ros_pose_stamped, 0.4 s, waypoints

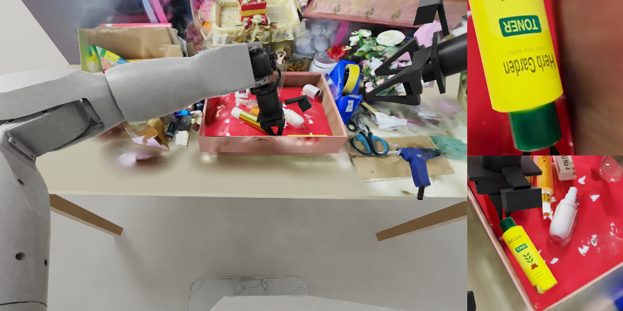R 500 -240 224, 39 58 -72, 84 -55 1, 89. L 520 -68 28, -36 -31 -88, -93 23 29, 11. Base. Head 0 55. Camera 158 62 459, 57 0 -82, -1 -100 -1
right_pose: {position: {x: 0.4995, y: -0.2396, z: 0.2239}, orientation: {x: -0.814, y: -0.443, z: -0.332, w: 0.173}}
right_gripper: {position: 0.0893}
left_pose: {position: {x: 0.5197, y: -0.0684, z: 0.0283}, orientation: {x: 0.621, y: -0.745, z: 0.007, w: 0.244}}
left_gripper: {position: 0.0107}
base: {forward: 0.0000, left: 0.0000, turn_left: 0.000}
head: {pan: 0.000, tilt: 0.953}

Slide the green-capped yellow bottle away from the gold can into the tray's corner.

right_pose: {position: {x: 0.4995, y: -0.2396, z: 0.2239}, orientation: {x: -0.815, y: -0.443, z: -0.332, w: 0.173}}
left_pose: {position: {x: 0.5194, y: -0.0800, z: 0.0269}, orientation: {x: 0.623, y: -0.743, z: 0.008, w: 0.245}}
left_gripper: {position: 0.0106}
